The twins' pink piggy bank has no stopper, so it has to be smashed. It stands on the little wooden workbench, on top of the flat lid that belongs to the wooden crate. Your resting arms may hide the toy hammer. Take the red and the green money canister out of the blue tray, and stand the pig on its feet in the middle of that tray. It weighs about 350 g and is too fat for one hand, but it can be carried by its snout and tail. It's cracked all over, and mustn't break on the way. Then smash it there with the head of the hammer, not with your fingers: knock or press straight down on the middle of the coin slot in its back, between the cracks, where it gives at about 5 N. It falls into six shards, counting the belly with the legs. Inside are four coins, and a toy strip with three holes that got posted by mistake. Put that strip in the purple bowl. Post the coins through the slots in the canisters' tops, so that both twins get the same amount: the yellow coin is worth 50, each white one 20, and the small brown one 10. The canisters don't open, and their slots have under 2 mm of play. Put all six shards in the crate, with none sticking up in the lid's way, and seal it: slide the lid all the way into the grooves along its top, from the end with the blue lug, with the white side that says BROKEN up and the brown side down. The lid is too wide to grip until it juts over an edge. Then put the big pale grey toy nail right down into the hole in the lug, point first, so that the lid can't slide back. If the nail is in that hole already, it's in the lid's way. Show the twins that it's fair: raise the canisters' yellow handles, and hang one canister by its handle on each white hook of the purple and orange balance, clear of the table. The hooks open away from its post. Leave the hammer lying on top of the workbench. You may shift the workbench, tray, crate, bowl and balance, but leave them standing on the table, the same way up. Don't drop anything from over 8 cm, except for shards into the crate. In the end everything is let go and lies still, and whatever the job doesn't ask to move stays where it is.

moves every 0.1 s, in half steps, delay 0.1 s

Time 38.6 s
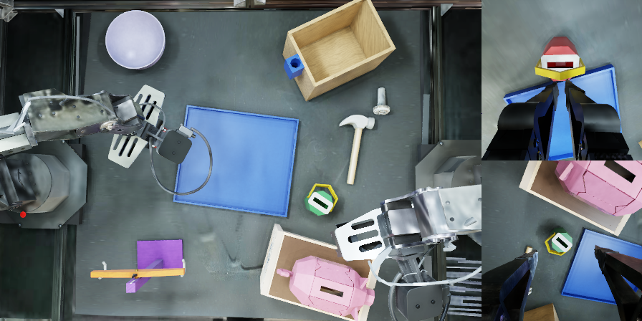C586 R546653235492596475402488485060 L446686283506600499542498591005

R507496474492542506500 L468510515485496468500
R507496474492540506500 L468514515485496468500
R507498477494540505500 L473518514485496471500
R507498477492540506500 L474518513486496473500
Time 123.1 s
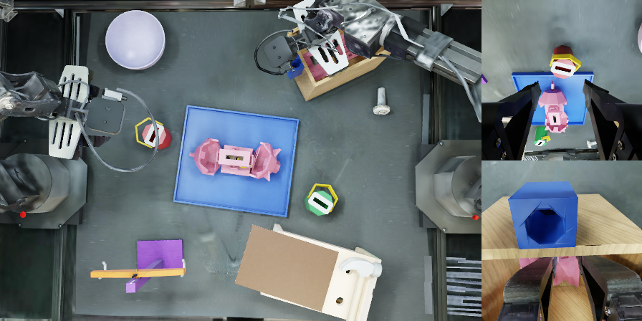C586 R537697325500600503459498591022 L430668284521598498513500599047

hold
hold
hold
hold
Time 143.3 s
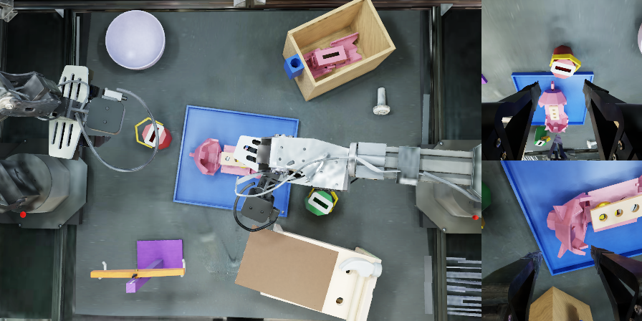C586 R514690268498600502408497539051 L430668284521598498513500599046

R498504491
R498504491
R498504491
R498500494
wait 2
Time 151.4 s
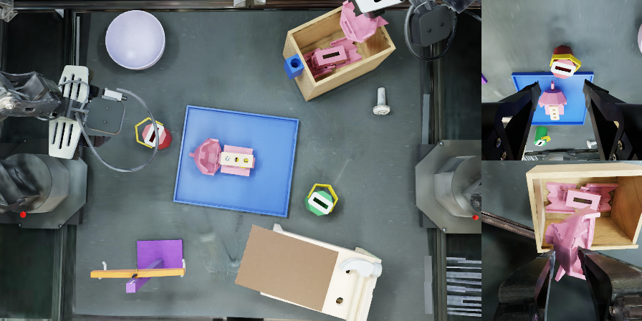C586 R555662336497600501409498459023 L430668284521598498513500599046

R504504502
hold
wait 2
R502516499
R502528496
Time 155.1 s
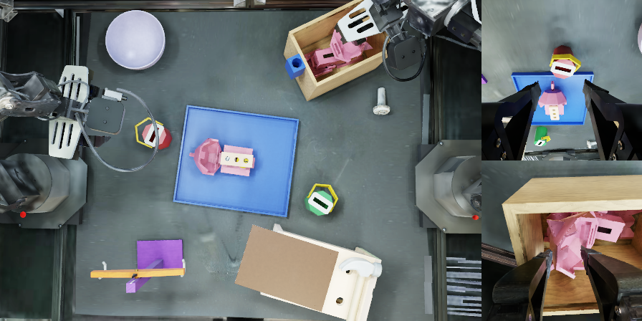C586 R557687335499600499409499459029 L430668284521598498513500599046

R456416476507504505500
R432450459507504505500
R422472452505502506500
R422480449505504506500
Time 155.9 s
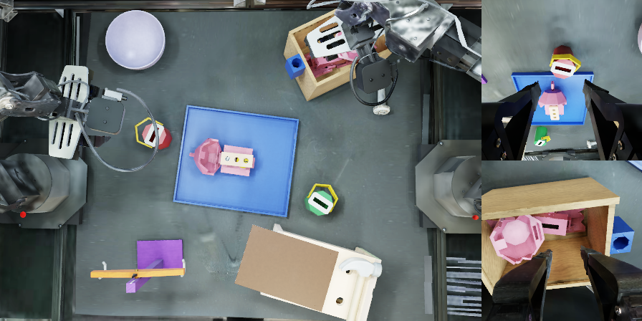C586 R540677322497600502405498467030 L430668284521598498513500599046

R421488448503506508500
R421486448503506508500
R419486449505506509500
R421486448505508509500
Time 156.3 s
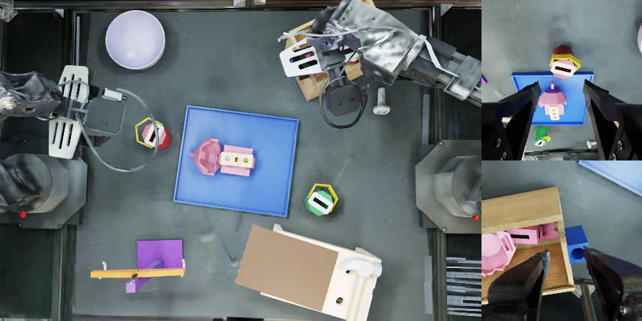C586 R529677314495600503404496473034 L430668284521598498513500599046

R419484446503508510500
R419486446501508512500
R422484447501508512500
R421486445500510513506
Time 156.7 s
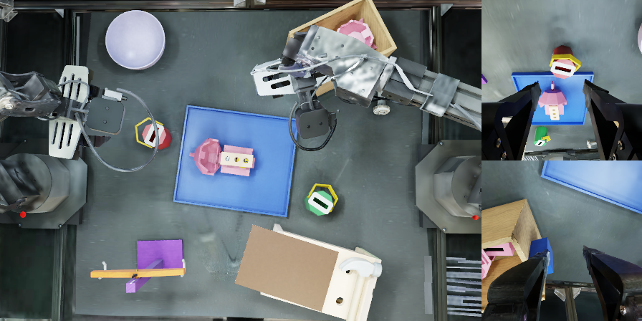C586 R517677305493600505402494479034 L430668284521598498513500599046

R420484444501512514506
R421482442501512514500
R420482441500510516500
R420484441500512516500
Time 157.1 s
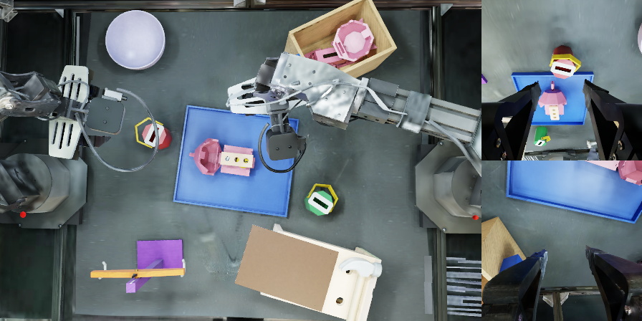C586 R506677297488599506401489488040 L430668284521598498513500599046

R421484442498512514500
R420486441497514515505
R419488439497514515505
R425488440497514515500
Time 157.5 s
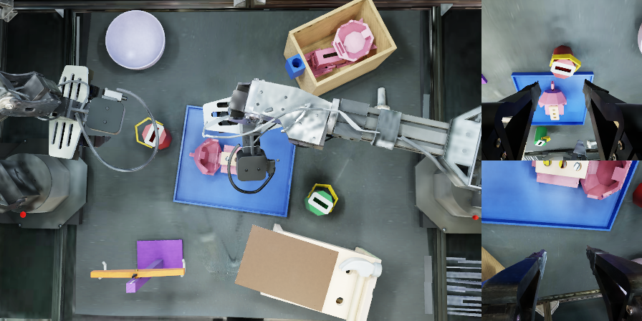C586 R495679288484599506401484498043 L430668284521598498513500599046

R425496440496514514500
R424502443496514514500
R428506445496512511500
R449492458499506511500
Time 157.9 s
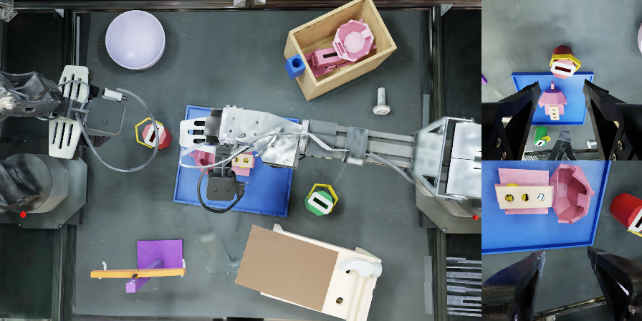C586 R484683280481598505402480508044 L430668284521598498513500599046

R457496465497506510500
R460500468497506510500
R461500470496506511500
R465494469497504510500
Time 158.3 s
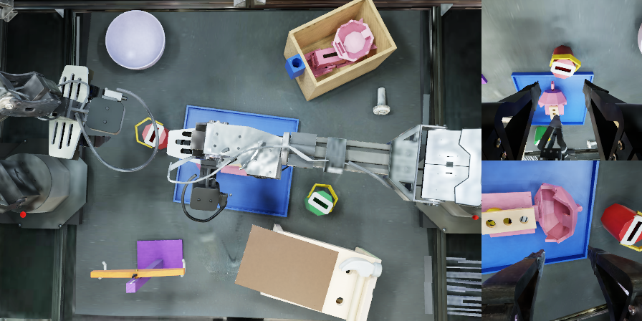C586 R478687276480598505403479513044 L430668284521598498513500599046

R475492474497502510500
R481490479499500508500
R485490484498500507500
R490494485
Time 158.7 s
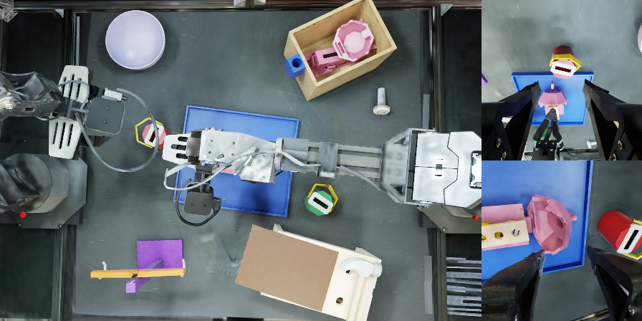C586 R476690274479598505404478515044 L430668284521598498513500599046

R492494483
R491494482
R492496483
R493492485
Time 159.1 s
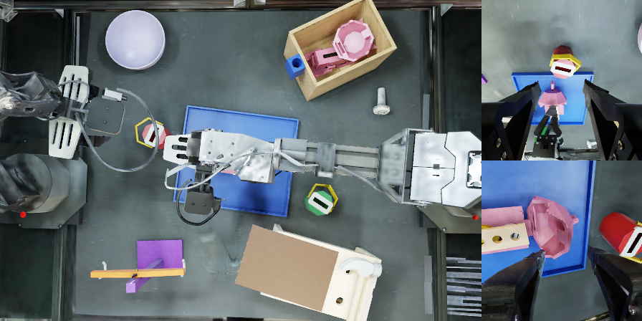C586 R476692274479598505404478515044 L430668284521598498513500599046

R493488485
R493484485
R490482485
R490480485
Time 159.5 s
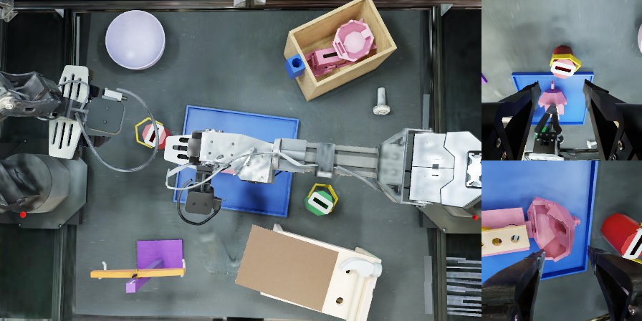C586 R476693274479598505404478515044 L430668284521598498513500599046

R492480486
R493482491
R493482498
R493484501
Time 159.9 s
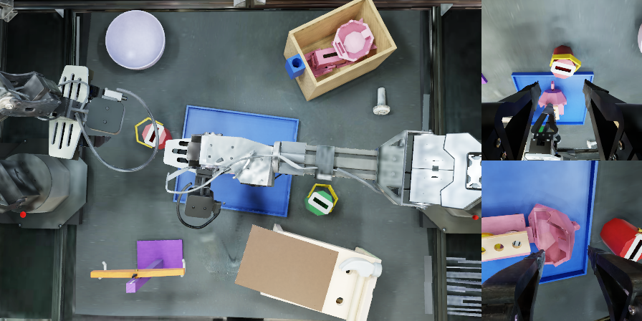C586 R475693272478598504404478515044 L430668284521598498513500599046

R496486501
R497486500
R498490501
R498496501
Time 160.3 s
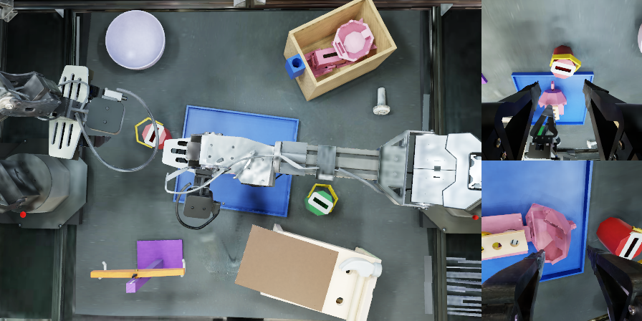C586 R475692272477597504404477515044 L430668284521598498513500599046

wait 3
R497512502500502500500
R495524504
R494534505502504499500
R497538505
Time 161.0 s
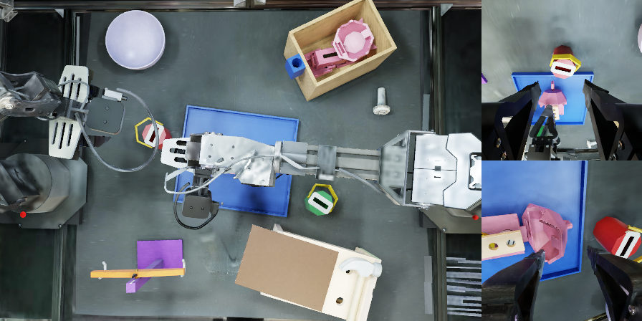C586 R474691272475597505405475516044 L430668284521598498513500599046

R498542501
R500542503
R498544501
R501544502
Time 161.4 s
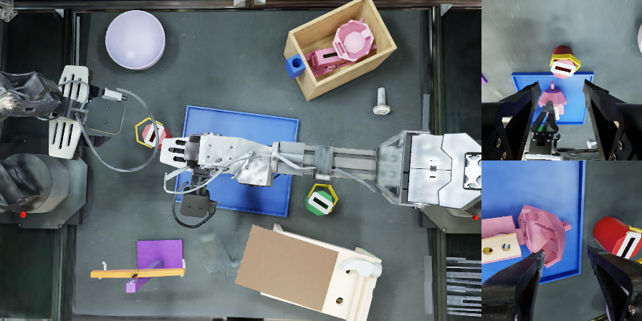C586 R473693272475597505405474517044 L430668284521598498513500599046

R501542502
R501538502
R504536502
R506532501
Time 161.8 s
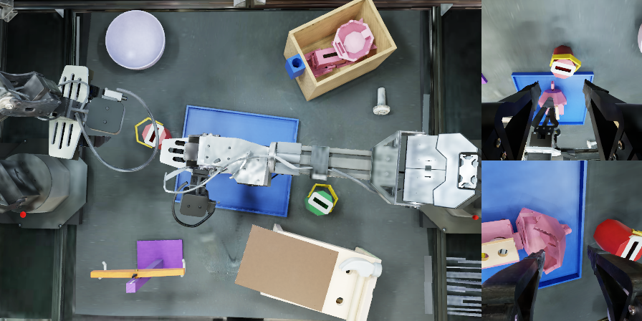C586 R472696272474597505405474517044 L430668284521598498513500599046

R506530501
R506528501
R506530501
R507530502
R504522499
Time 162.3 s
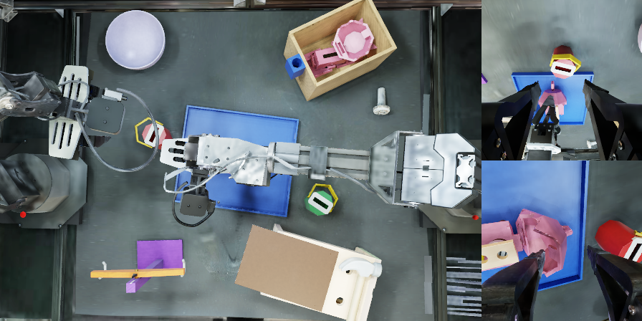C586 R472697273475597505405475517044 L430668284521598498513500599046

R503512500
R503508500
R502504499
hold
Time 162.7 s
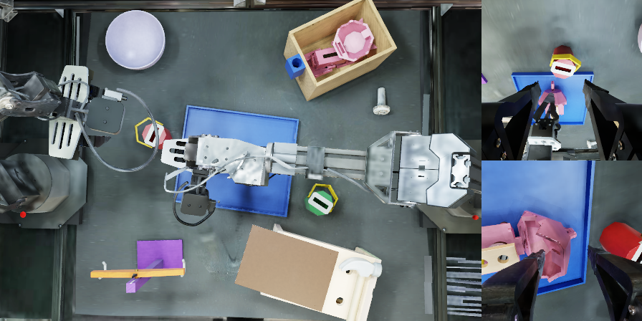C586 R472699273477597505404476517044 L430668284521598498513500599046

hold
hold
hold
hold
R502502496
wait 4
R500500500500500500460
R500500500500500500460
R500500503500500500470
R500500500500500500483
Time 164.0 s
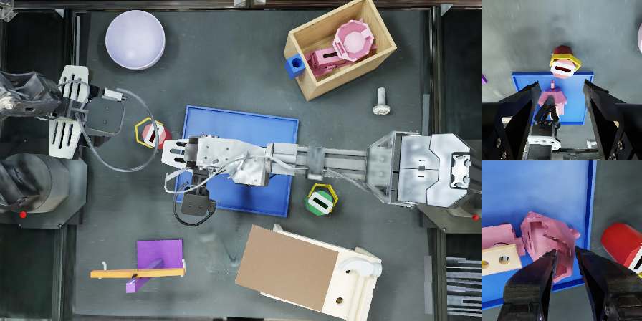C586 R473700272477597505404476517018 L430668284521598498513500599046

R500500500500500500483
R501500502500500500483
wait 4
R491494502
R481488502498500501490
R477464510
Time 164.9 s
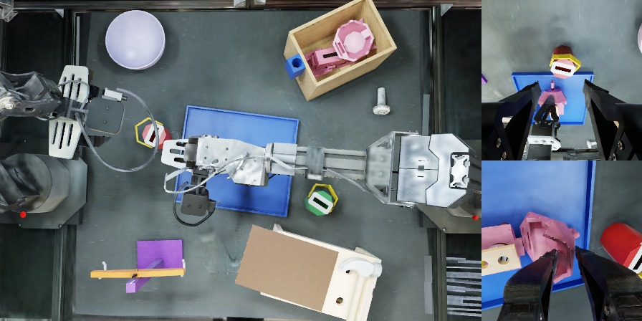C586 R472700272477597505404476517018 L430668284521598498513500599046

R476442514
R483422521
R488412527502500506490
R494420528502502506490
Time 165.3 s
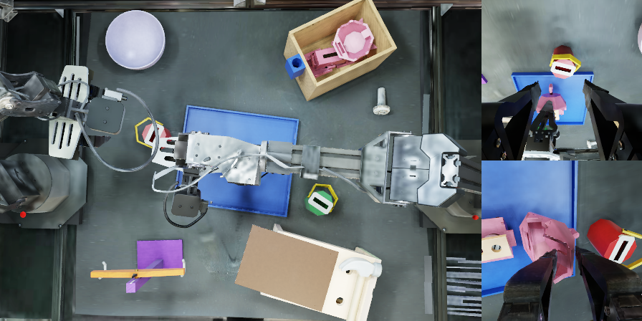C586 R470691273477597504404477516017 L430668284521598498513500599046

R504416530502500506490
R513406533501496507490
R515400532501496507490
R523398538501496507490
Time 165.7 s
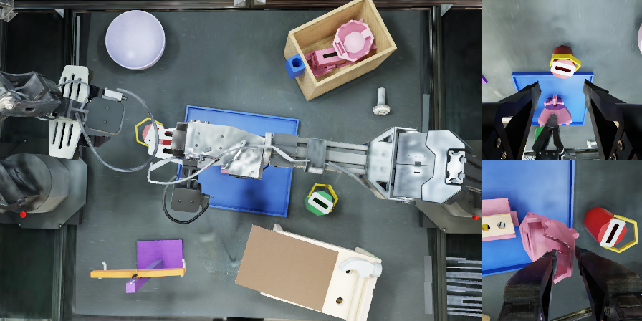C586 R471682276478597504404478514017 L430668284521598498513500599046

R533402538501494507490
R534404537501492507490
R546420543499490506490
R557434547500488503490
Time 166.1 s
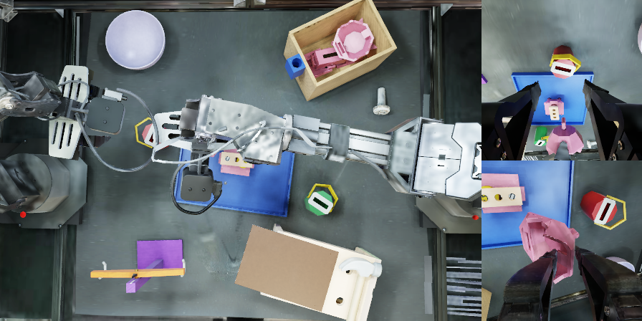C586 R477670281477597503403477508017 L430668284521598498513500599046

R560442550501490504490
R563454554501490504490 L518506496500500503500
R566464555500488503490 L532514492499500506500
R563470554500486503490 L545518490499500506500
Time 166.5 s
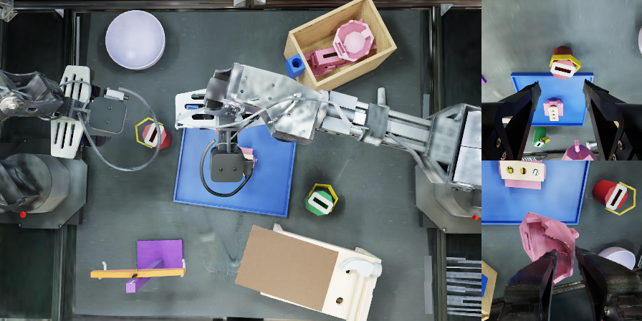C586 R487663288477597501403477500017 L431669284519598497512501599046

R566478555500486503490 L560518486501502507500
R567482556501486504490 L570520486503500508500
R565486553501488504490 L575520482503502508500
R568488554500488503490 L578520482502502506500
